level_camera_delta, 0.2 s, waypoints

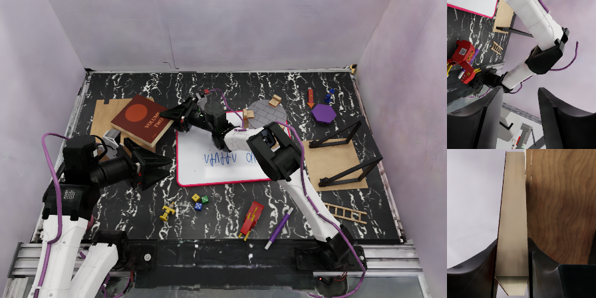R -195 820 616, -91 1 40, 1 100 -1, 26. L -141 657 339, 74 39 55, 25 -92 31, 42. Camera 930, 1 86 51, 100 -1 0

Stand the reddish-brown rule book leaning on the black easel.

R510472495500499501474 L500500500500500500501
